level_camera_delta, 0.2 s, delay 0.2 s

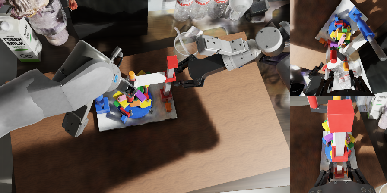R 88 811 329, -85 50 -15, -18 -1 98, 27. L -48 686 261, 18 95 26, -79 -2 62, 33. Camera 1042, 0 95 32, 100 0 0

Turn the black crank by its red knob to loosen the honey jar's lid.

R500500500500500500499 L500511485501544497501
